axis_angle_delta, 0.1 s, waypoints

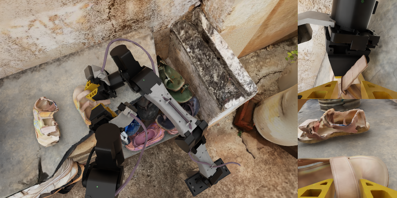R 480 57 36, 13 97 -22, 98 -16 -9, 22. L 388 31 69, 91 -18 -37, -41 -36 -84, 22. Camera 147 -12 650, 32 -16 -93, -48 -87 -2

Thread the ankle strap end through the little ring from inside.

right position: 0.3 -0.2 -0.4; rotation: -0.63 0.08 -0.77 1.3; gripper: 1.6
left position: 0.0 -0.1 0.4; rotation: -0.69 -0.61 0.40 1.0; gripper: 2.2
